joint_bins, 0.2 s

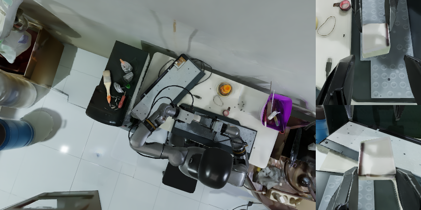R joints -20 -22 25 -30 15 26 55, 196 66 145, 1 97 -23, 99 2 15, 33. L joints 74 100 80 -31 -59 8 -60, 188 128 182, 13 -73 -67, -99 -2 -16, 46. Camera 75 248 1243, 10 5 -99, 35 -94 -1

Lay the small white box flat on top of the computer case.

128 128 128 128 128 128 128 0 131 138 122 124 129 127 145 145
